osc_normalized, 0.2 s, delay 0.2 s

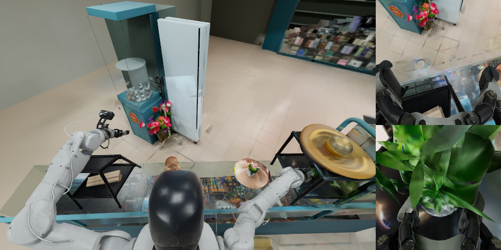R 385 -860 163, 25 -89 -38, -96 -27 0, 60. L 563 355 432, 80 -19 -57, -24 -97 -1, 120. Camera -67 -43 1105, 70 -1 -71, -2 -100 0

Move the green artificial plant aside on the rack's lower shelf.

[0.062, 0.000, 0.128, 0.020, 0.000, 0.044, 0.11, 0.000, 0.000, 0.000, 0.000, 0.000, 0.000, -1.00]
